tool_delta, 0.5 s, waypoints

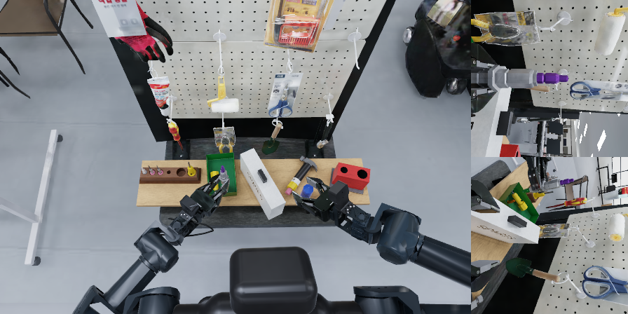R 185 961 368, -63 38 68, 73 1 68, 60. L -62 1020 419, 64 0 77, 77 0 -64, 23. Camera 1322, -2 90 44, 100 2 0

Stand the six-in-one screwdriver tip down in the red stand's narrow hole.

R469539471496496501501 L500500500500500500477
